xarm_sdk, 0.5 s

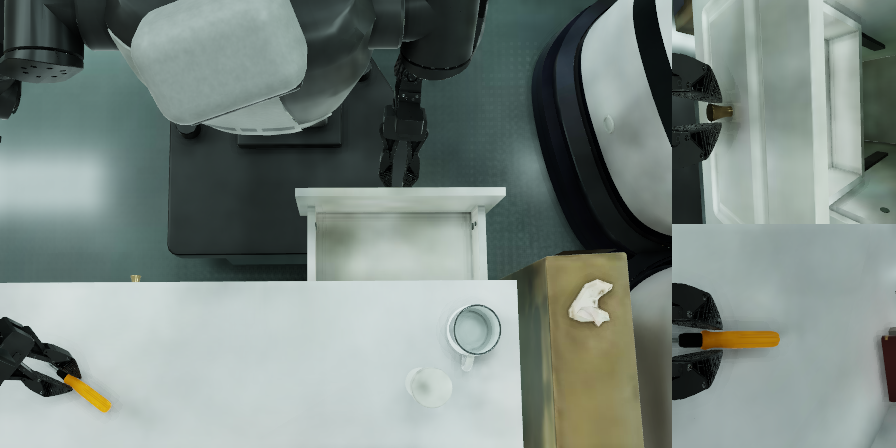R 445 -346 36, 40 54 -75, 80 -60 -1, 20. L 85 225 -131, 76 -8 -64, -9 -100 1, 19. Camera 393 103 1426, -15 0 -99, 1 100 0
right.set_servo_cartesian([445.4, -345.7, 36.1, -179.5, -41.8, 52.6])
right.set_gripper_position(180)
left.set_servo_cartesian([84.6, 224.9, -130.7, 179.3, -50.2, -4.9])
left.set_gripper_position(173)

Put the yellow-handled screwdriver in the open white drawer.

right.set_servo_cartesian([390.9, -287.2, 88.9, -180.1, -43.8, 57.7])
right.set_gripper_position(0)
left.set_servo_cartesian([84.6, 224.9, -130.7, 179.4, -50.2, -4.9])
left.set_gripper_position(0)
